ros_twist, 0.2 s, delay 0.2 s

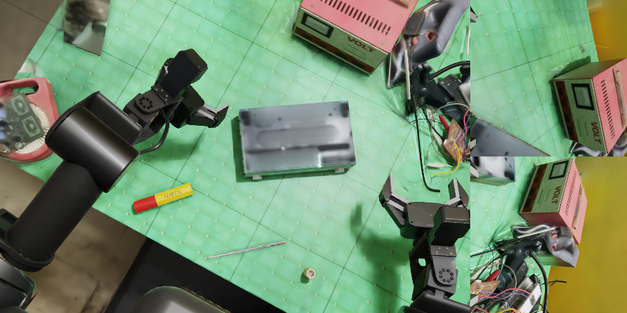R 468 -210 152, 85 36 -38, 41 -91 4, 107. L 432 217 148, 70 -22 -68, -33 -94 -4, 107. Camera 202 35 1059, 14 8 -99, 48 -88 0

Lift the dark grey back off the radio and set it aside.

right_twist: {linear: {x: 0.058, y: 0.082, z: -0.044}, angular: {x: -0.44, y: 0.40, z: 1.05}}
right_gripper: {position: 0.076}
left_twist: {linear: {x: -0.122, y: -0.075, z: -0.066}, angular: {x: 0.31, y: 0.51, z: -0.85}}
left_gripper: {position: 0.086}
